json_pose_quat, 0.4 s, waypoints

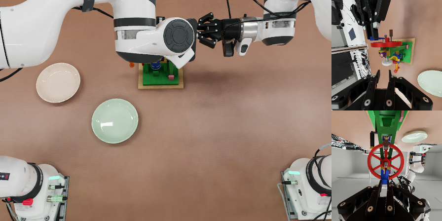R 488 -72 294, -2 100 2, -100 -2 -5, 20. L 446 47 306, 54 17 -82, -84 6 -54, 32. Camera -66 13 1039, 33 1 -94, -2 -100 -2
{"right": {"position": [0.488, -0.072, 0.294], "rotation": [0.513, -0.513, 0.477, 0.497], "gripper": 0.020}, "left": {"position": [0.446, 0.047, 0.306], "rotation": [0.264, -0.674, 0.677, -0.137], "gripper": 0.032}}

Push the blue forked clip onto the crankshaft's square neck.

{"right": {"position": [0.486, -0.077, 0.290], "rotation": [0.510, -0.507, 0.484, 0.499], "gripper": 0.000}, "left": {"rotation": [0.264, -0.673, 0.678, -0.136]}}
